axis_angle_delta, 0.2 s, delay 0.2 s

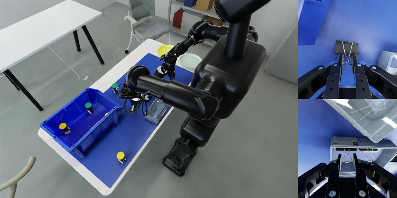R 403 -45 44, 29 27 -92, -36 92 16, 30. L 396 167 40, 23 -6 -97, 37 -92 14, 20. Camera -49 608 957, 35 -48 -80, -81 -59 0

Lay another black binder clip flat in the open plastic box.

right position: 0.1 -0.1 0.2; gripper: 3.0
left position: 0.0 -0.1 2.5; gripper: 1.2
